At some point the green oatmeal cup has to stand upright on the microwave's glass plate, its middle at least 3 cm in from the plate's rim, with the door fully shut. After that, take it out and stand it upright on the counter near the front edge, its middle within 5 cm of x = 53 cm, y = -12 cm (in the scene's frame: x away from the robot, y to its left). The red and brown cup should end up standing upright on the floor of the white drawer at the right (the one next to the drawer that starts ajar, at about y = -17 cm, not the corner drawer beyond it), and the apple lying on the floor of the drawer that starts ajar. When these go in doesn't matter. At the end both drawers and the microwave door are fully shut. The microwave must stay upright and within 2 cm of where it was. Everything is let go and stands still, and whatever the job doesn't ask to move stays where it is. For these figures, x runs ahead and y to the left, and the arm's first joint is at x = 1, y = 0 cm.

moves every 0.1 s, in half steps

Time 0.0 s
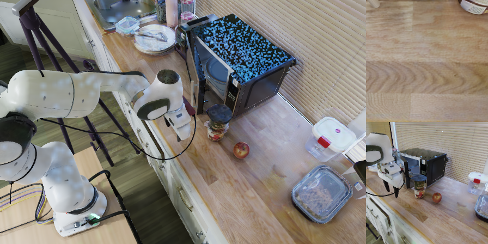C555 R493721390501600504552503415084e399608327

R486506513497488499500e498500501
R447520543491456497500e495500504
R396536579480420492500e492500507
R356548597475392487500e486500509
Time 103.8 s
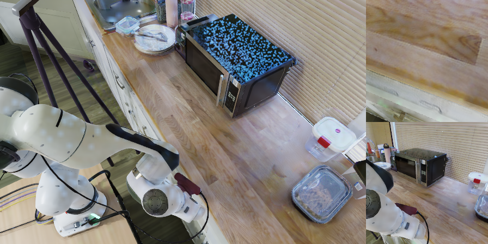C555 R509737330527590535579500439006e401608325

R509410552492508507507
R512420568496510506505
R516430579499512503515
R515430577498512501511
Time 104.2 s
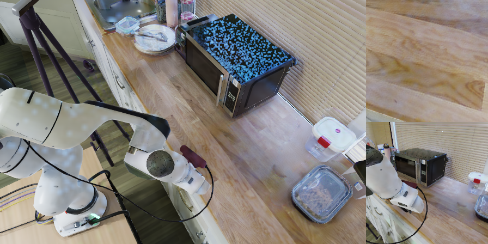C555 R512719346527591531574500433020e389609329

R515432577498510501514
R517434576498510501510
R515450564498508501512
R514466554498506501508
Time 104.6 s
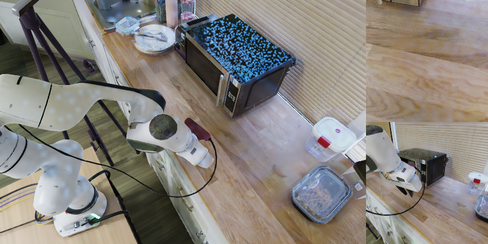C555 R516707362530591529570500429037e385610332

R512472549500506500500
R516474554
R515478558501504497500
R516484560
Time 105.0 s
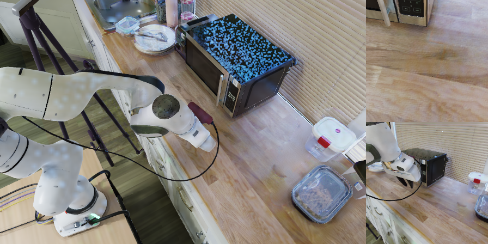C555 R519701375531590530568500427039e387609334

R519488561503504497506
R519490563503502497505
R519494561503502495500
R517496564503502495500
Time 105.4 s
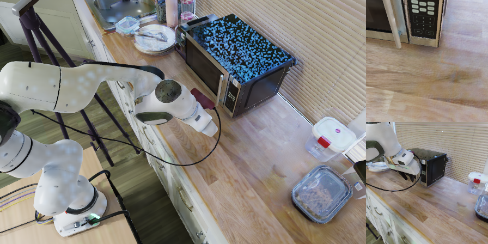C555 R522699389534588532568501426044e392609336

R519496563
R521498563503500497500
R521498563503500495500
R520498561503502495500
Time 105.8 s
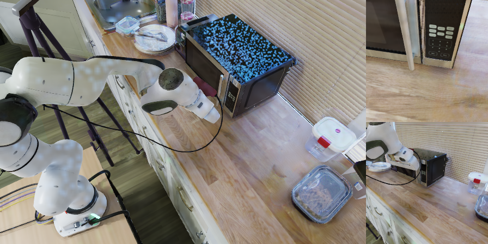C555 R526698404536586535568501426044e399609338

R517498564503502495500
R521496563503500495500
R522500560503500495500
R519498555503502495500
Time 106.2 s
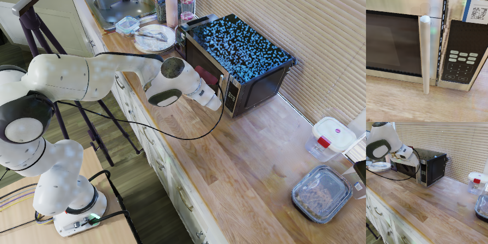C555 R529697418539584537568501426044e407609339

R513498533
R510500524
R510500524499500498500
R511500526
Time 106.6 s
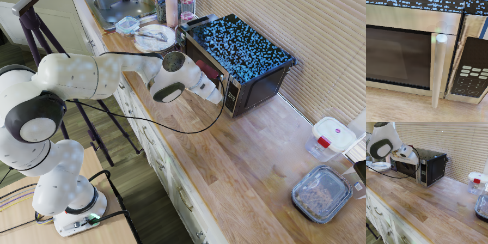C555 R531697425540583538568501426044e412609340

R510500518501500497500
R508500512
R506500511
R505502509
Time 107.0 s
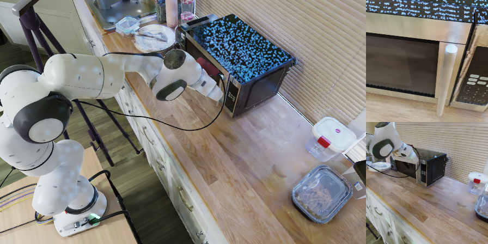C555 R532696429541583539568501426044e415610340

R507500508499500498500
R506500511
R505500509501502497500
R505502503
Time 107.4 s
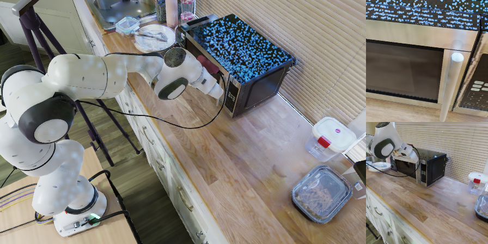C555 R533696431542582539567501426044e417610340

R503502497
R501502496
R501500496
R501502496
R501502496
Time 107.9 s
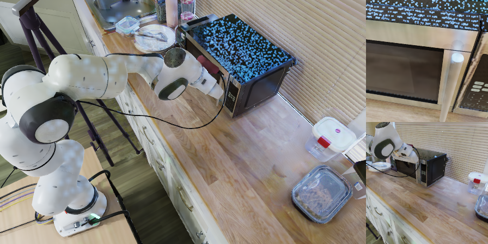C555 R533696431542582539567501426044e417610340

R501502496
hold
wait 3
R518512517
R534524531
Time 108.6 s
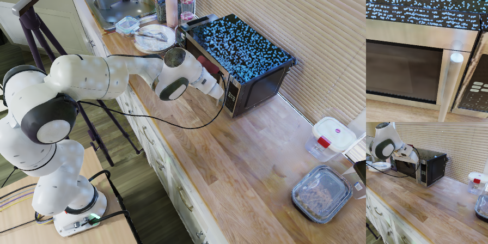C555 R535698432542582538567500426044e420611340

R542530537
R534524526
R517508518
R512504517
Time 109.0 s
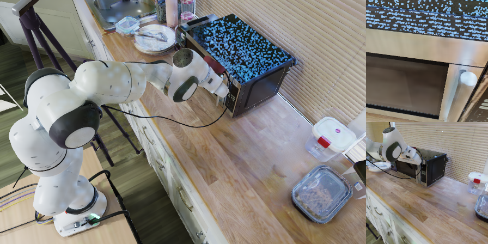C555 R540702437542582539567501426044e430614340

R517508513
R520510514
R515508512
R510504509
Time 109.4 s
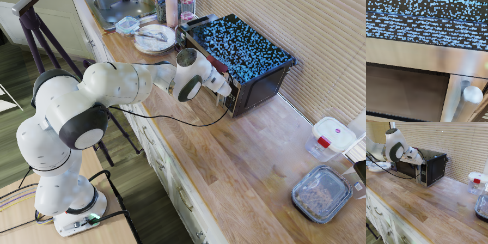C555 R543703440542582539567501426044e435616341

R507504508
R510506509
R513506508
R511506507
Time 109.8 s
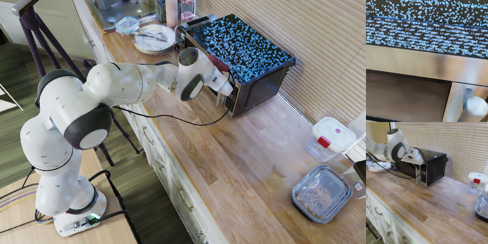C555 R545704441542582539567501426044e437617341

R506504504498500501492
R501502502498500501492
R501500502500500500485
R502502499500500500485
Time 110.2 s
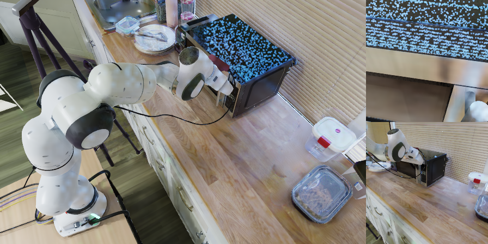C555 R545704442542582539567500426027e437617342

R502502499500500500485
R500502500500500500486
R499500503500498500488
R501500502500498500492
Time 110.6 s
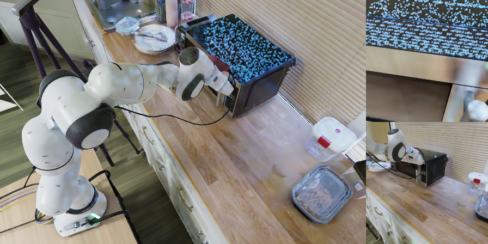C555 R545704441542582538567500426012e437617342

R501500502500500500495
R501500502500500500495
hold
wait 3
R484500495500504500490
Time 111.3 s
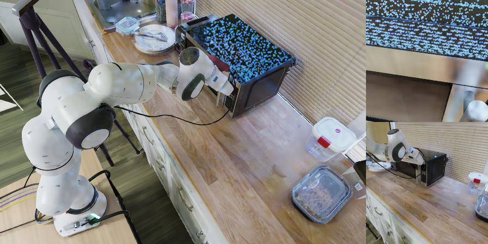C555 R545704441542582538567500426012e436617342

R468500487500506500490
R442500479500510500490
R428500476500512500490
R425500477500512500490
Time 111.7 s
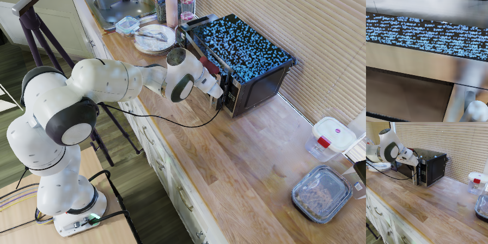C555 R534704437545582535561500421012e426613341

R426500481502512499490
R428500486502512499490
R427500489501512497490
R425500491499512498490
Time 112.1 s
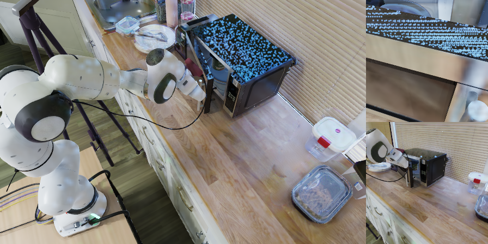C555 R520704434548582530553500415012e412610340

R425498496500512500490
R425498498500510500490
R425498502502510499490
R426498506501512497490
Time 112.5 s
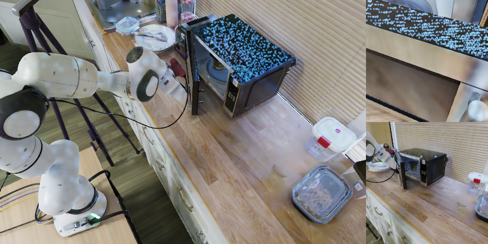C555 R505704433550582526546500411012e399609339

R427498508499512498490
R428498512500512500490
R429498515500510500490
R430498517500512500490
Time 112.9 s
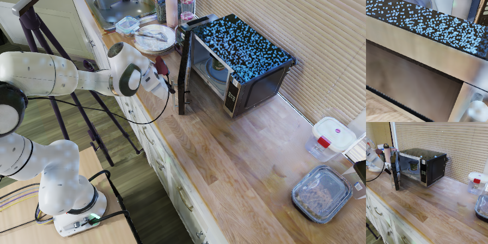C555 R490704435552583521537500407012e386610339

R431498521501512497490
R432498525501512497490
R435498526501510497490
R438498529500512500490
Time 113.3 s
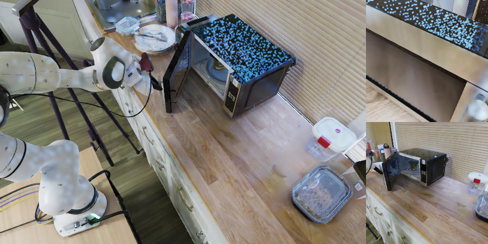C555 R476704440555582517529500404012e376613339

R439496531500512500490
R439496533500512500490
R443496536499512498490
R449496536499514498490
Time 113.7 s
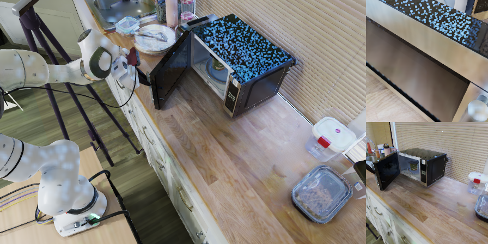C555 R463704448555583512520500402012e371615341

R455496534499512498490
R470496523499508498490
R479496518499506498490
R480496517499506498490
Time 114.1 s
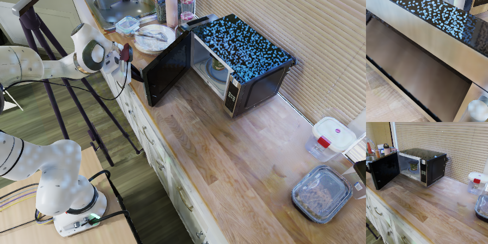C555 R456704453556583509515500401012e369617345

R479496520499506498490
R482496517
R487496513499504498490
R492496507
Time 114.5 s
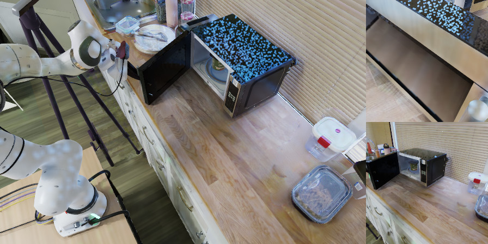C555 R452704456556582507512500401012e368618347

R492496507
R492496507499504498490
R491496510
R489496510e498502507
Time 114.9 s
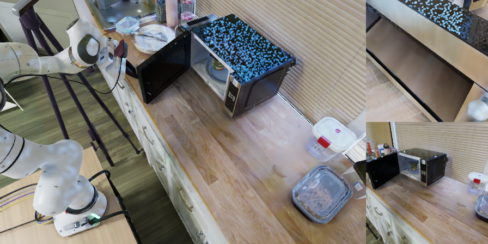C555 R450704458556582506510500401012e367618348

R494496506e501500504
R499496503
hold
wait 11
R501496497499502498517
